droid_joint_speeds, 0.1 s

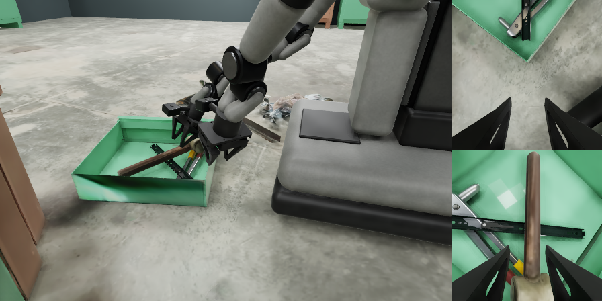R joints -28 8 -50 -68 10 40 -10, 530 31 102, 43 33 -84, 79 -58 18, 48. L joints -72 62 -106 -103 67 22 1, 329 243 192, 26 -19 -95, -67 -74 -3, 45. Camera 153 797 543, 24 -83 -50, -96 -27 0

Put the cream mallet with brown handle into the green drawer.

[-0.15, 0.73, -0.05, -1.37, 0.68, 0.73, 0.36, 0.46, 0.00, 0.00, 0.00, 0.00, 0.00, 0.00, 0.00, 0.50]
